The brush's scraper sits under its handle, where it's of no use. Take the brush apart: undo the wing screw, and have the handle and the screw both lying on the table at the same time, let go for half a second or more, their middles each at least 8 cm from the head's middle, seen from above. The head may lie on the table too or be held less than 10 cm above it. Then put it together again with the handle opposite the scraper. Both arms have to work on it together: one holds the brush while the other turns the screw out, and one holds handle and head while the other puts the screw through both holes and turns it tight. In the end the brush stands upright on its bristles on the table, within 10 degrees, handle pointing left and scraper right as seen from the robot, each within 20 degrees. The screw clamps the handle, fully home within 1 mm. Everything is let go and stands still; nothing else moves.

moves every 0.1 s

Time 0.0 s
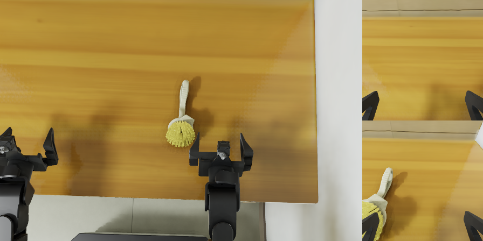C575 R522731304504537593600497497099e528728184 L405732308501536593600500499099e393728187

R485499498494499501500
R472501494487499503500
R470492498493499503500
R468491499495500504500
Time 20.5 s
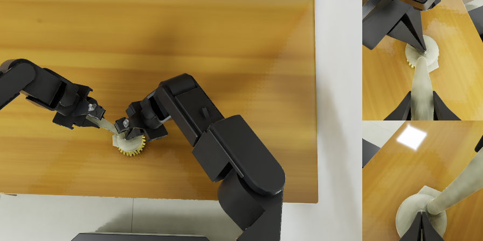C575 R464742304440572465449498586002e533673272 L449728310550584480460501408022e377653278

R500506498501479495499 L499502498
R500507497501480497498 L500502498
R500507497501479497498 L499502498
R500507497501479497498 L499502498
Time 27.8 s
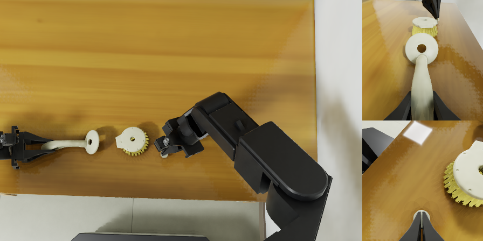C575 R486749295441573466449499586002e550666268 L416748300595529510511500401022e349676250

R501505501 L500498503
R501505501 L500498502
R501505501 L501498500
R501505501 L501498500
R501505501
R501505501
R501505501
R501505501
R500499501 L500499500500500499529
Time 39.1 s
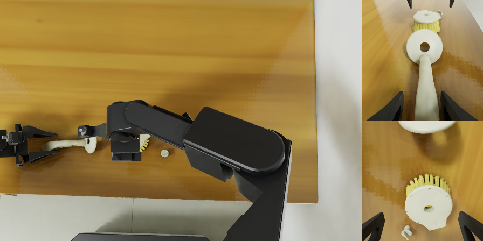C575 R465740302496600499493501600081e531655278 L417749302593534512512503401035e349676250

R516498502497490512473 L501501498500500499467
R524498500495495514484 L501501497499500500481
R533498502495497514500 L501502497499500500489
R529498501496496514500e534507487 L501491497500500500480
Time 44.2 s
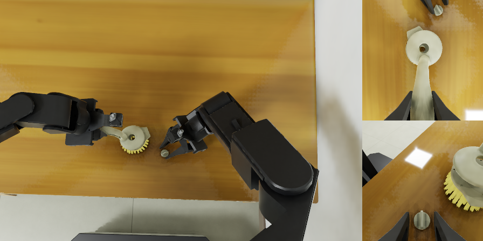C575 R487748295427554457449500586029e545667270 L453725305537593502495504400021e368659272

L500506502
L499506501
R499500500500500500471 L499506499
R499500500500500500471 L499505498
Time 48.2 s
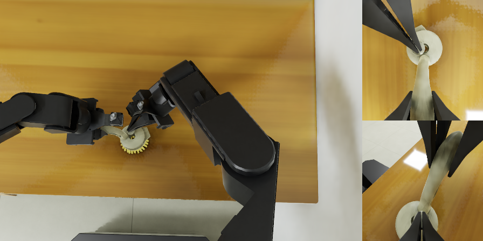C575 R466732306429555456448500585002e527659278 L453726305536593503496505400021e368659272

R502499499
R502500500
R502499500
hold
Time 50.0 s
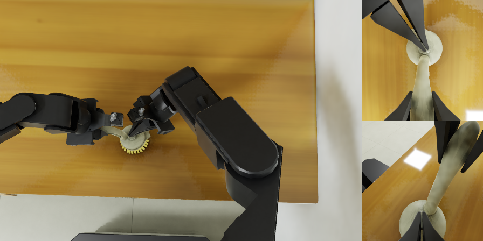C575 R466736304429555456448500585002e529661277 L453726305536593503496505400021e368660272

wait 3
R499504500
R500507500
R500509500 L500501501
R500511501 L500502501
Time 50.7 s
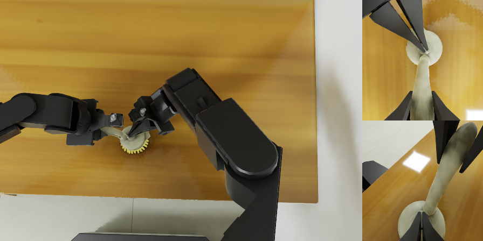C575 R466736304427553457449499586002e529662277 L452727305536593503495505400021e368660272

R500512501 L500504500
R498513501 L499505500
R498511502501505498499 L499506499
R498511502501511498499 L499507500
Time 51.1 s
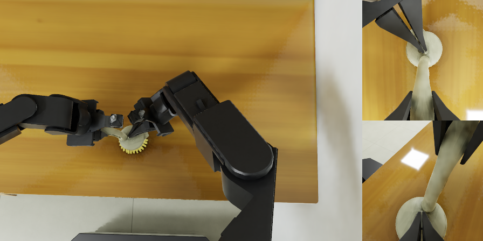C575 R465740305426555461453499588002e529665276 L452728305536593503496505400021e368660272

R501508499499516500499 L500505500
R504507497499519500499 L501504498
R504507495499519500499 L502503497
R504506495500519501499 L502502497
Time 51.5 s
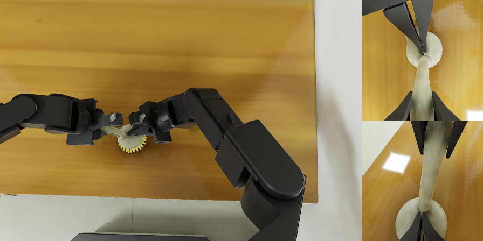C575 R465741306418554482479500598002e543674268 L452728306536593504496506400021e368660272

R503507495500518500499 L502502497
R503508494500518500499 L502502497
R502509493499518500499e525529467 L501502497
R502510492499519499499e521529466 L502502497
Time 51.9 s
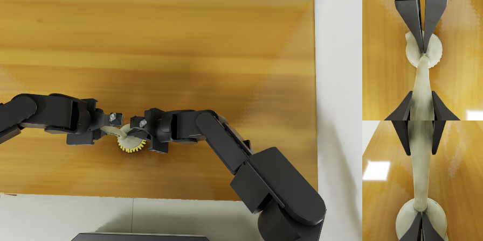C575 R465741306415553506507499600002e554683257 L452728306536593504497506400021e368660272

R502511492499520500499 L501502498
R503511492499518499499 L501502498
R503511492498518499499 L502502498
R503511492498519498499 L502502497
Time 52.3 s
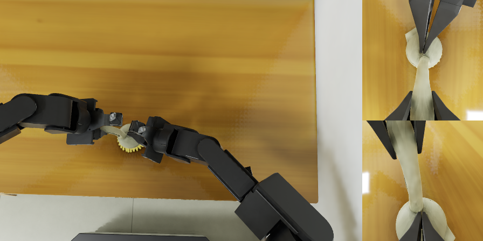C575 R465741306420552530534498594002e560691246 L452728306536593504497506400021e368660272

R503511492498520499499 L502502497
R503510492498519499499 L502502498
R503510492497518499499 L501502498
R502510493498518498499 L500502498
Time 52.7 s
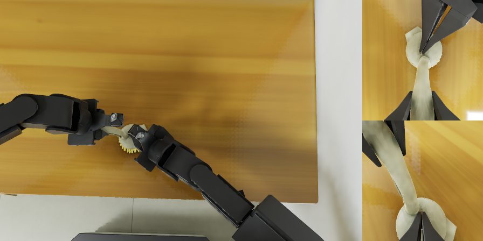C575 R466741306432552551560499580002e560699237 L453728306537593504496505400021e369661272

R499510494498519499499 L499501499
R499511495498520499498e482528477 L497501500
R499511496498519499498e478528478 L497501501
R498512495497520500498 L497501500
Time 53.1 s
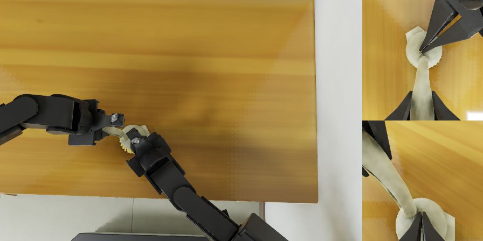C575 R466741306449552569580499560002e554709229 L453729305537593503496505400021e369661272

R499510496497520500498 L498501500
R498510495497520500498 L498501500
R497510495497519500498 L498501501
R497509496497519500497 L498500501
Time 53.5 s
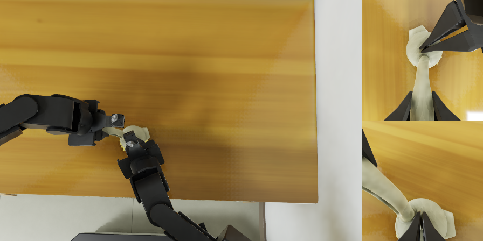C575 R467741305470552580593499536003e543716224 L453729305537593503496505400021e369661272

R497507498497519500497
R496506499498520500497 L498500501
R496506500498512500497 L498500501
R495506501499503500497
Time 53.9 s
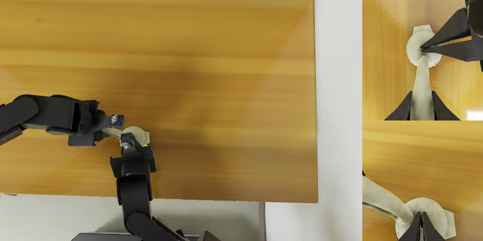C575 R467741305487553584599501515003e533721222 L453729305537593503495505400021e369661272

R497505502
R497506501
R497506501
R497506501
R497506501
R497506501
R499503500499500500514
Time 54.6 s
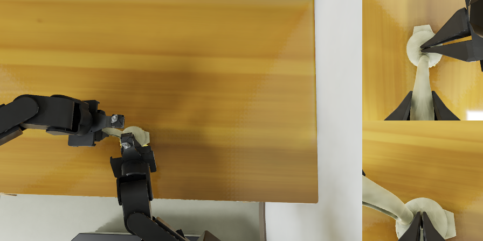C575 R467741305487552584599501515004e533721222 L453729305537593503495505400021e369661272

R500500500500500500511
R501495493500500500509
R501491487
R505484482 L500500500500500500528
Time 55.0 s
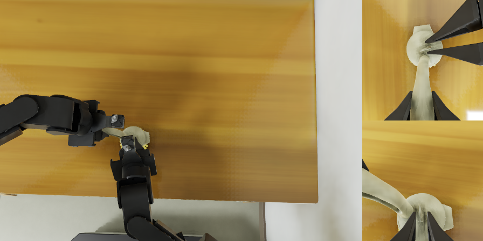C575 R468739302487554583599501514013e535721221 L453729305537593503495505400021e369661272

R510481481 L500500500500500500528
R516477478 L495486500500500500525
R521474475 L491469502501500499506
R514482484 L487467504503500499500
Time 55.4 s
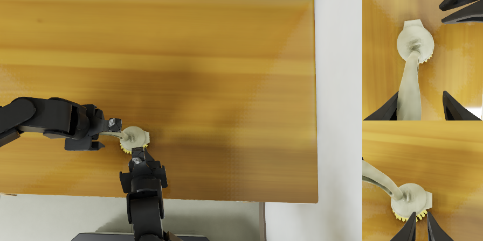C575 R475732294488554583599501514013e542720217 L450728302535594500495501400047e367660271

R503491494 L487468509504499498500
R496498500 L492474507503500498500
R495498500 L493479506503500499500
R496498500 L494479507503500499500
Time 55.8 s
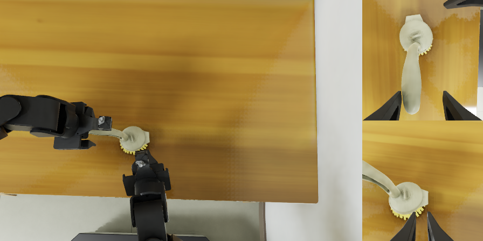C575 R476731293487553584599501514013e544719216 L446723301535594500495502400047e363657270

R496498500 L494479508504500499500
R497498500 L495480508504499498500
R498498500 L495480507503499498500
R498499500 L495480507503500499500
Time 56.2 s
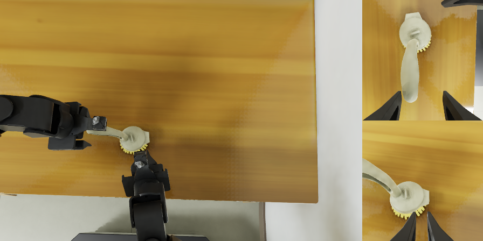C575 R476731293487553584599500515013e544719216 L444721301535594500496502400047e361656269

L497482509503500499500
L500483509503500498500
L500486508503500499500
L499487508503499499500
L500486508503499499500
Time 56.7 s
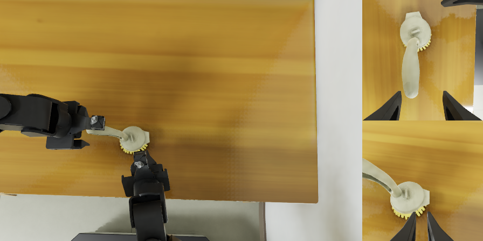C575 R475731293487553584599501515013e544719216 L444720301535594500495502400047e360655269

L500487508503500499500
L500489507
L500494504
L499498501
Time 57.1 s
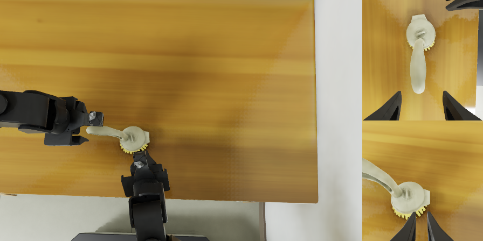C575 R475731293487553584599501515013e543719216 L444717303536593503496504400047e360654269

hold
hold
hold
hold
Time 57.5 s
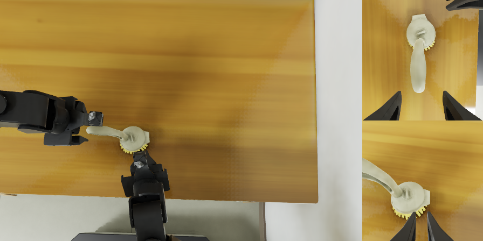C575 R475731293487553584599501515013e543719216 L444717303536593503496505400047e360653269

hold
hold
hold
hold
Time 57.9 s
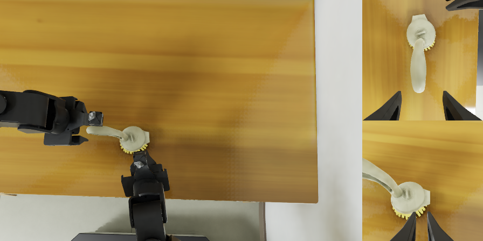C575 R475731293487553584599501515013e543720216 L444717303536593503496505400047e360653269

hold
hold
hold
hold
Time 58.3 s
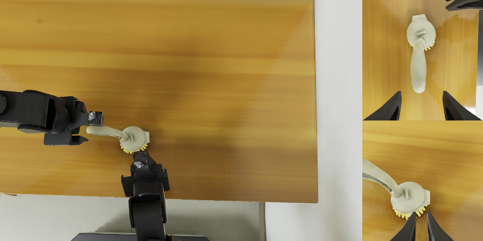C575 R475731293487553584599501515013e543720216 L444717303536593503496505400047e360653269

done
